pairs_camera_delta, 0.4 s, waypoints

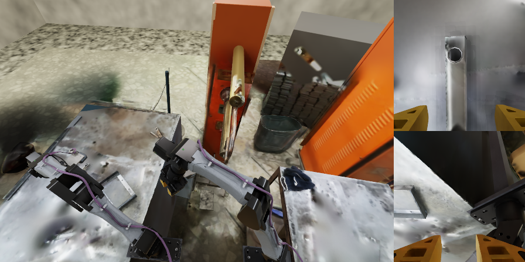R -110 221 690, -35 71 62, 65 66 -39, 23. L -591 205 889, 1 24 97, 92 39 -11, 46. Camera 852, 2 -65 -76

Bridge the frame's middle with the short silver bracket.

R: position x=+0 y=+0 z=+0 grip=+1 | L: position x=-1 y=+2 z=+17 rotation rx=+0.1 ry=-0.8 rz=+0.0 grip=-1
